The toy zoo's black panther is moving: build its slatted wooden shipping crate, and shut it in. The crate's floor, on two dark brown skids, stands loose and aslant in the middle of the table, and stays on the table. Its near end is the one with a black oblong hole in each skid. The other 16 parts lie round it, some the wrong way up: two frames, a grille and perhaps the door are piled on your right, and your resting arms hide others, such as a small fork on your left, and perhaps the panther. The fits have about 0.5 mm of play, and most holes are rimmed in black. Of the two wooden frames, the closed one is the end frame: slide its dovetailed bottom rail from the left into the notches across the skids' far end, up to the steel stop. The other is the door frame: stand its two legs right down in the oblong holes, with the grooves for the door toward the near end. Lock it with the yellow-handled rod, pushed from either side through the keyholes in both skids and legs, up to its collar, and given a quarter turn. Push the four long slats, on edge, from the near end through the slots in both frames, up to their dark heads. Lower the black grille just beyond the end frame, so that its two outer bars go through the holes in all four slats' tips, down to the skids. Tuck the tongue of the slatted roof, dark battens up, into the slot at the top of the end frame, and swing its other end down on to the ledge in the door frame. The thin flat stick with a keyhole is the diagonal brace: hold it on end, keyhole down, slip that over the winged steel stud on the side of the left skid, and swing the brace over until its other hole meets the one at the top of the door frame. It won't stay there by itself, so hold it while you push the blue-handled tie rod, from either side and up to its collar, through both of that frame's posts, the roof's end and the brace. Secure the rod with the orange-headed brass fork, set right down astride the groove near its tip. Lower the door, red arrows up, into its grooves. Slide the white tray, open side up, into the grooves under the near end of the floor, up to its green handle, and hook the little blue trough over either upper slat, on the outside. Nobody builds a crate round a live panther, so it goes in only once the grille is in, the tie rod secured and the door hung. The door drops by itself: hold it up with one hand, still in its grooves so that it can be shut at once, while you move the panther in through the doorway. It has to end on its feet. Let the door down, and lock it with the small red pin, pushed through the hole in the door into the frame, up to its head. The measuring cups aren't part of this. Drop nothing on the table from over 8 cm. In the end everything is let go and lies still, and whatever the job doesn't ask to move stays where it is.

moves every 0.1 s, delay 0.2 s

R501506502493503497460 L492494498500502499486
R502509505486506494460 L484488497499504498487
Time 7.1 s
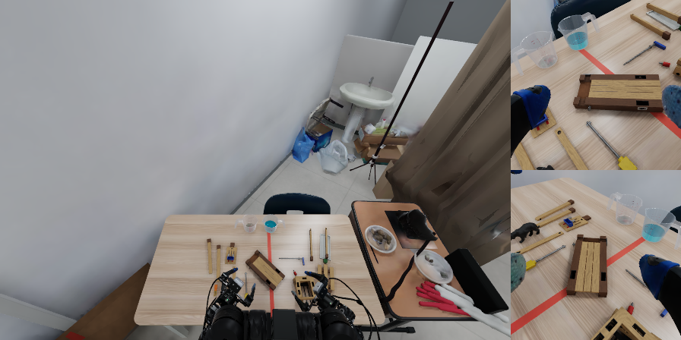C545 R549749329426519565566496575094e596719246 L493753335553529580579516441093e454723243

R503511507480508491460e513491508 L470499511499511496493
R504514508475510488478e516494515 L462513525498517493500
R501517506472510487490 L453523534497516494500e459497563
R500514508473510488500 L458523531497515494500e459482574
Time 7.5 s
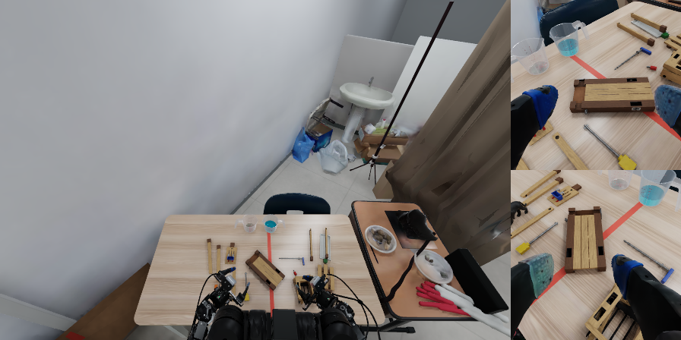C545 R552758331440550563575508565040e599719250 L484753339567525570570509429081e447720252

R501514509473510488500 L467522522496511497500
R501514510473510488500 L473518516496509498500
R500515511473510488500 L484512509497505500500
R500516512473511488500 L491508504498502502500
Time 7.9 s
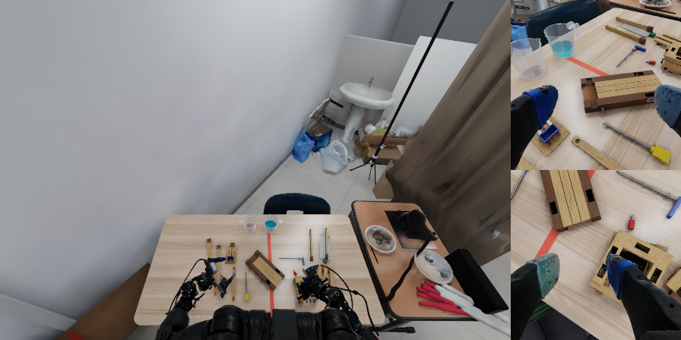C545 R554766333463583542587515547038e600725264 L473758349580519556557501418081e436717273

R500517511474511488500 L496503501
R501517511474511488500e491496561 Le497493506
R501518509473511489500e501476566 Le497493507
R506519509474510487500
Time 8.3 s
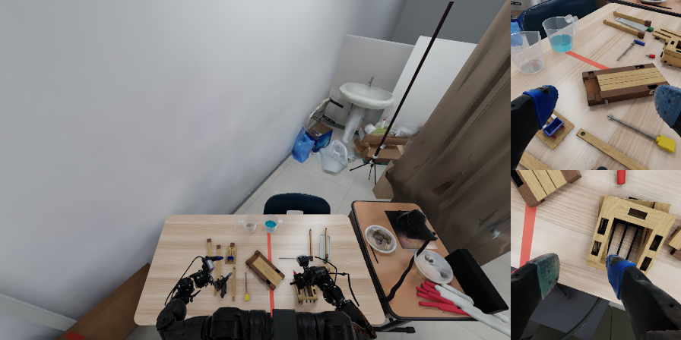C545 R554774336483598509596514525038e595729287 L470760349581521555556499417081e434714279

R510520509475510485500
R505521508476510487500
R503521505485507492500
R503522502493504495500 Le498494507
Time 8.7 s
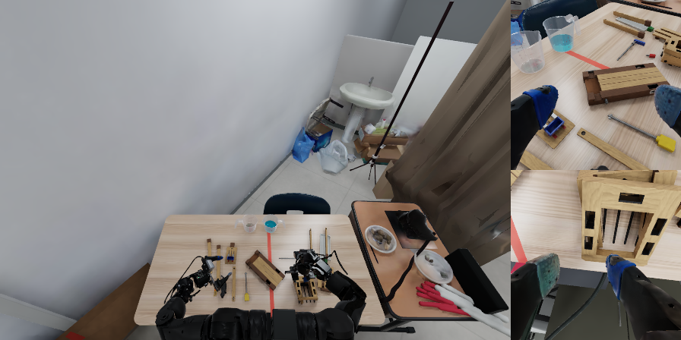C545 R557783338500596473600503508038e592722307 L470760349581521555556500417081e433712281

R499514498497501499500 Le498494507
R497506497
R496500499
R496500499
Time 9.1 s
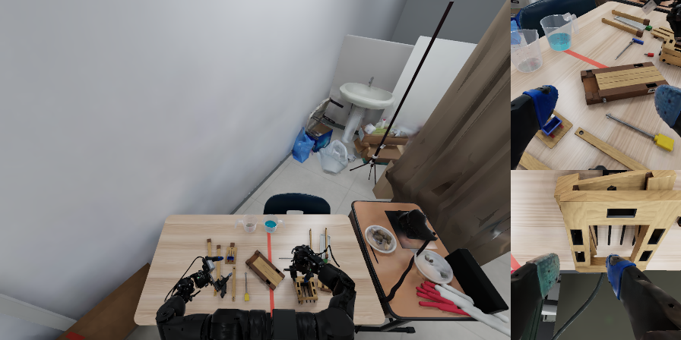C545 R558788339503594467600498504038e586721313 L471760349581522554555500417081e433711282

R497500499
R497500499
R497500500
R498500500
hold
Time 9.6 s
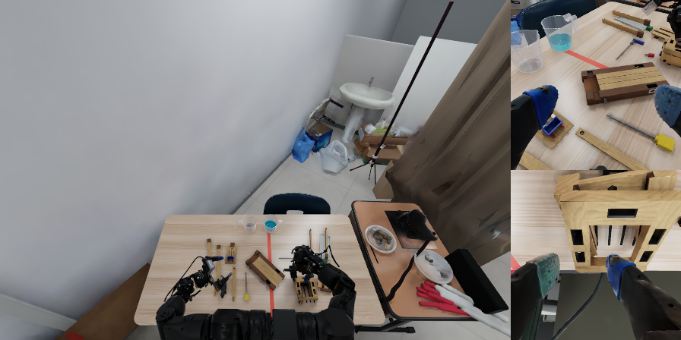C545 R558788339503594467600498504038e586722313 L471760349581522554555500417081e433711282

hold
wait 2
R498506499
R497511498499500501500
R498512497
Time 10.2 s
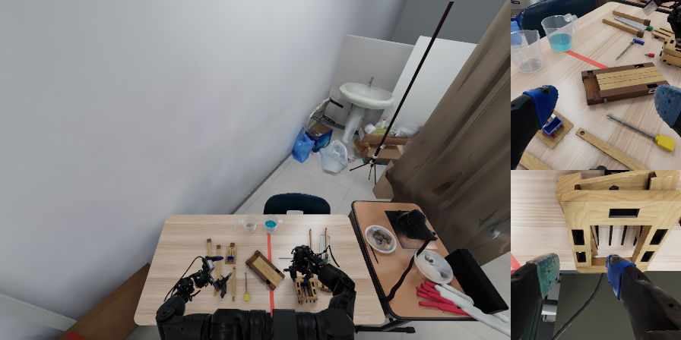C545 R557788339503594467600499505038e586722313 L471760349581522554555500417081e433711282

R501510498
R501505500
R501505500
R501506500
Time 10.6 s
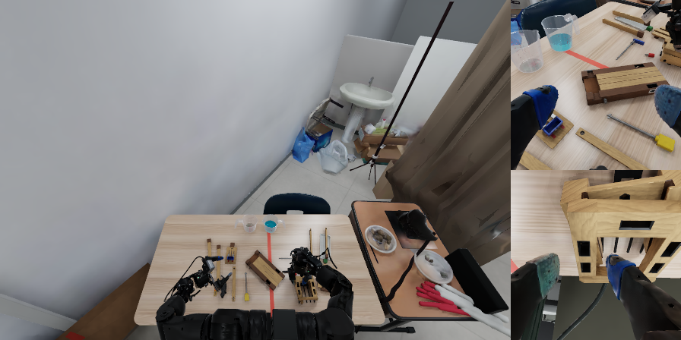C545 R557792338502594466600500505038e584724313 L471760349581522554555500417081e433711282

R501507498
R500507499
R501505499
R501503500500500500462
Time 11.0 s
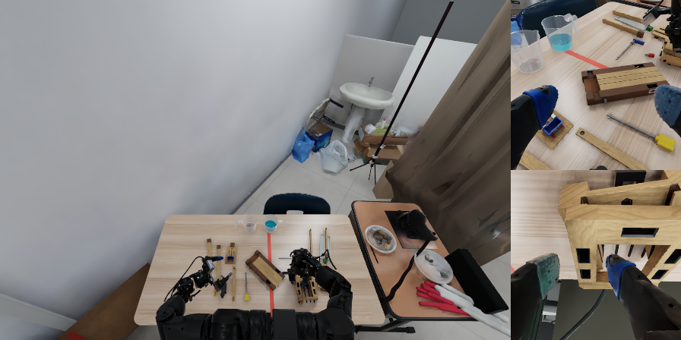C545 R557795337502594466600500505038e583724312 L471760349581522554555500417081e433711282

R502501501500500500462
R501500501500501500477
R501500501500501500481
R501500501500500500481
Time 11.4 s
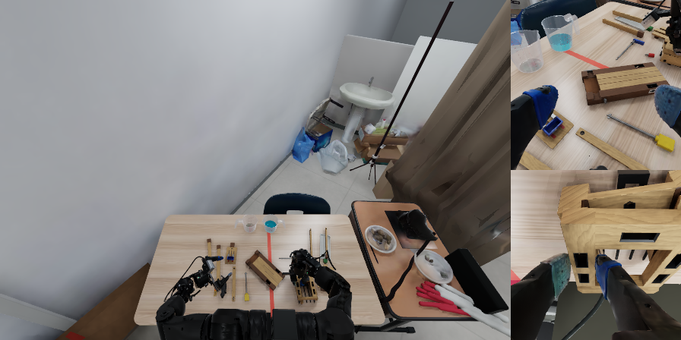C545 R557795337502594466600500505020e583725312 L471760349581522554555500417081e433711282

R501500501500500500481
hold
hold
hold
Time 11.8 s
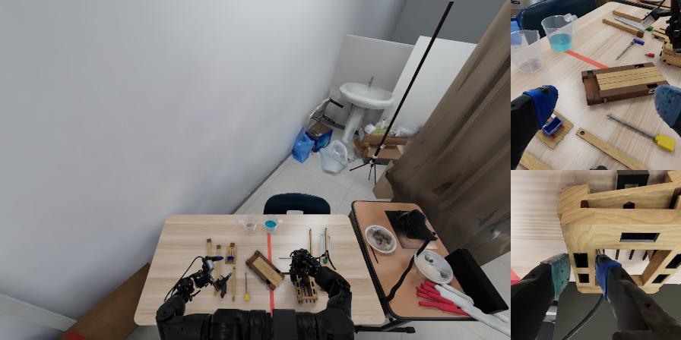C545 R557795337501594466600500505020e584724312 L471760349581522554555500417081e433711282

hold
R503485504
R505470507
R497453513509497503490
R488444516517494507490
R475447514524489512490
R468454511529487514490
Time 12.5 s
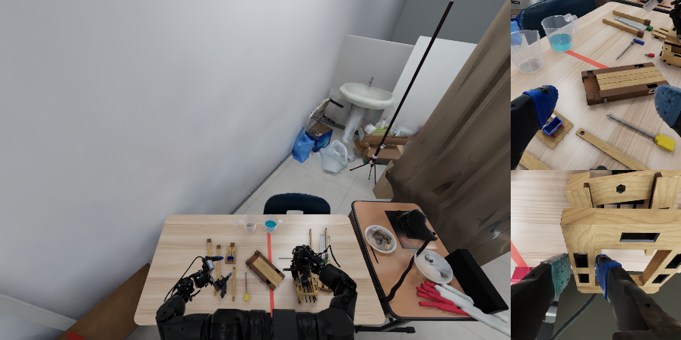C545 R555780341498597475600504508020e589720311 L471760349581522554555500417081e433711282

R462463507531487514490
R460470503530487514490
R453481499530486514490
R447488497530487514490
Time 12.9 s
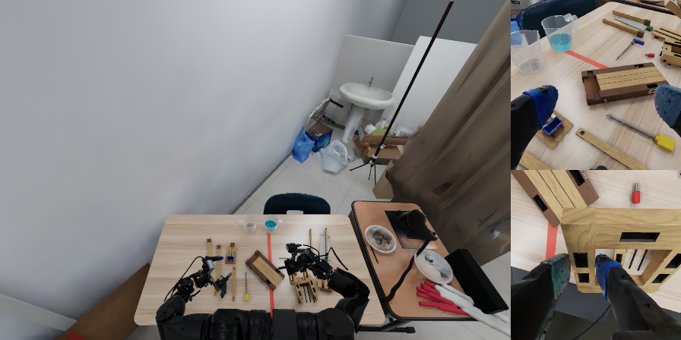C545 R540765346480597515594515530020e595720307 L471760349581522554555500417081e433711282

R440503490526488513490
R435514486522488512490
R436523483519489511490
R439526486519490509490e461537472
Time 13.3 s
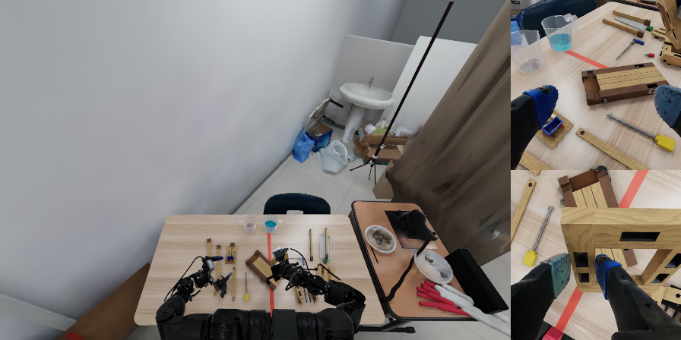C545 R517764345458577548584514552020e589728301 L471760349581522554555500417080e433711282

R440528485518491508490e457534468
R439528486516492510490
R445528492517492508490
R448529494517493507490e451511484
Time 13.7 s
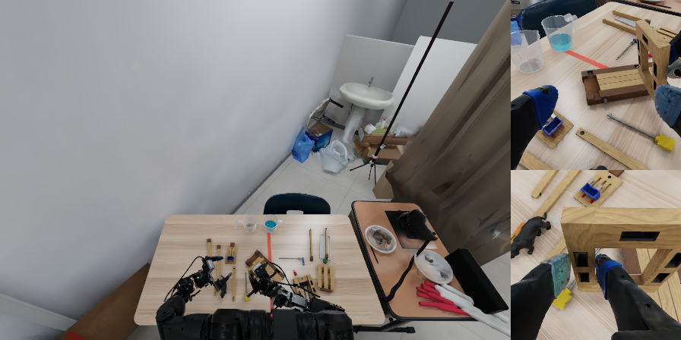C545 R492773342441553560574508566020e573740292 L471760349581522554555500417080e433711282

R467530505512495504490e458505490
R484530515506497502490
R502523526504501500490
R508516526
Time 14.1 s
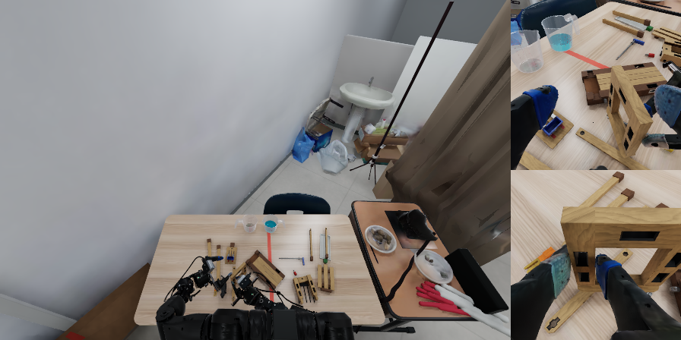C545 R476784342430536562567501574020e558743289 L471760349581522554555500417080e433711282

R504505516
R501500508
R499498502
R499497502
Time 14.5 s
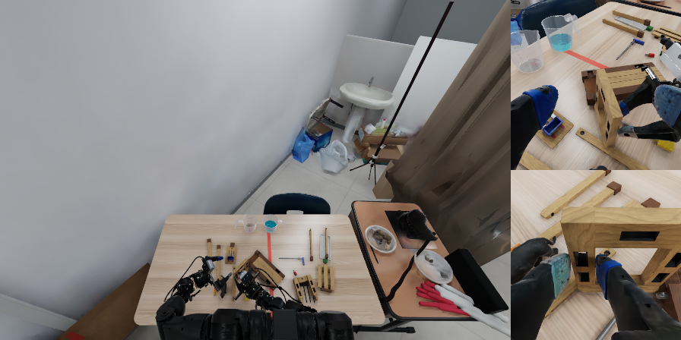C545 R478788348432537563568500574020e554742292 L471760349581522554555500417080e433711282

R500497502
R500496502
R500497502
R500498502
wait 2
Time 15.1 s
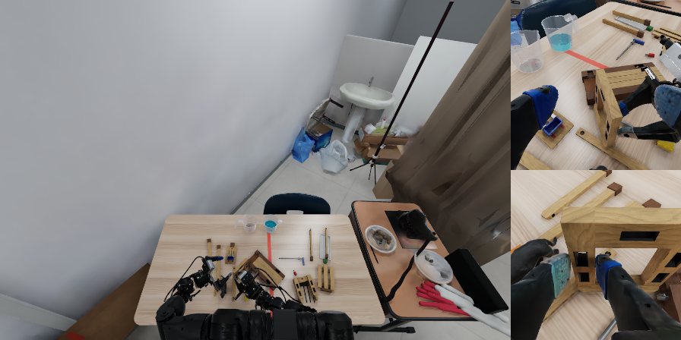C545 R477788348431536563568500574020e554742292 L471760349581522554555500417080e433711282

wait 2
R501498502
R502496503499500501490
R502497502
R502500501
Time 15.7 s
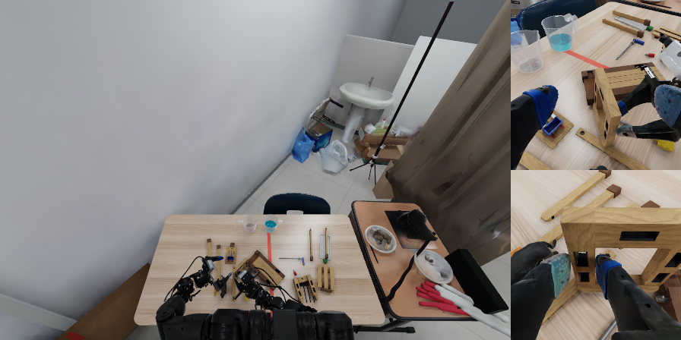C545 R477786349431535563568501573020e554742293 L471760349581522554555500417080e433711282

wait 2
R501501499
R502501499
R502502500
hold
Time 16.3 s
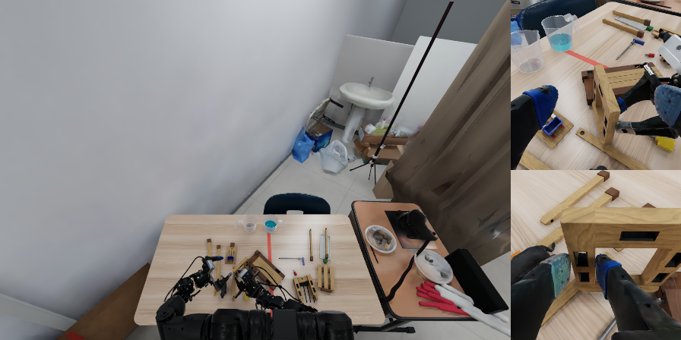C545 R478786349431535563568501573020e555742293 L471760349581522554555500417080e433711282

hold
hold
hold
R501501500
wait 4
R502501501500500499490
R504501502
R504500503
R502499503
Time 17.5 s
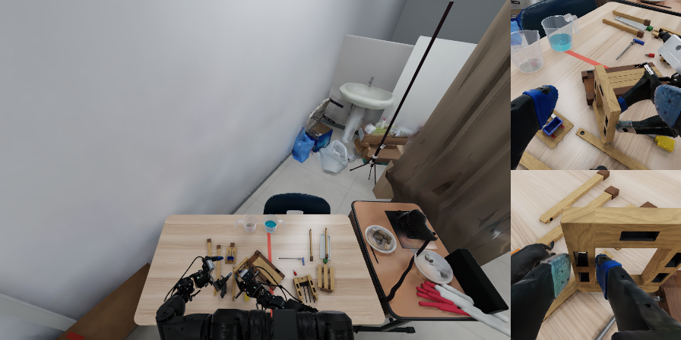C545 R479787349431536563568501573020e555742293 L471760349581522554555500417080e433711282

R502499504
R503500504
R503500503
R503500503
